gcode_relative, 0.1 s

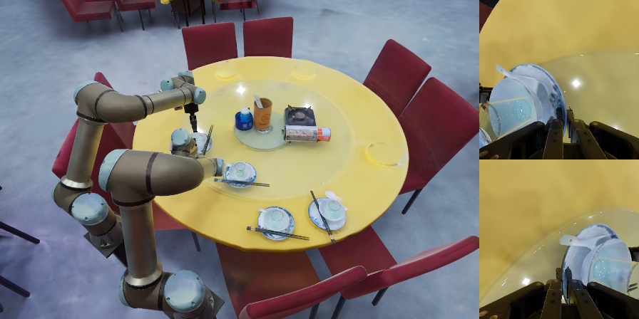R 520 206 80, 42 28 -86, 72 48 50, 7. L 638 309 79, -33 -37 -87, 58 64 -50, 8. Camera -96 -548 1127, 52 40 -76, 59 -80 -1

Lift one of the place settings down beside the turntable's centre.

T1 G91 G1 X-6.0 Y0.1 Z-0.4 A0.0 B0.0 C-0.6 S0.3
T2 G91 G1 X-4.6 Y-1.6 Z-0.4 A0.0 B0.0 C-0.9 S0.0
